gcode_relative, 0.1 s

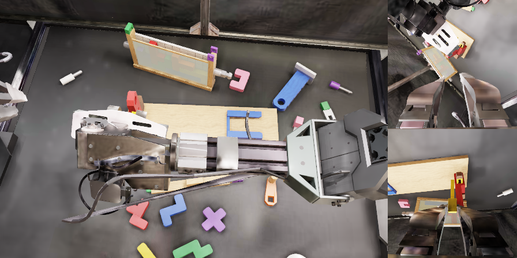R 106 105 135, 58 2 -81, 4 100 5, 13. L 34 232 294, 40 -48 -78, -37 70 -61, 21. Camera -168 -42 699, 42 5 -90, 11 -99 -1

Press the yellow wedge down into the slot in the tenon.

T1 G91 G1 X2.9 Y3.3 Z-2.2 A-0.6 B-3.5 C0.6 S0.0
T2 G91 G1 X-0.1 Y-0.4 Z-0.4 A0.0 B0.0 C0.0 S21.9
